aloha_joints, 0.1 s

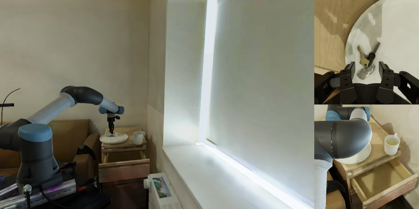R joints -158 -26 50 -114 -90 45, 726 444 54, 0 0 -100, -38 -93 0, 46. Camera -208 -836 540, 79 60 -13, 60 -80 2
[-2.751, -0.448, 0.865, -1.984, -1.573, 0.779, 0.54]

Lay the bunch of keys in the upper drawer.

[-2.754, -0.427, 0.862, -2.005, -1.573, 0.777, 0.54]
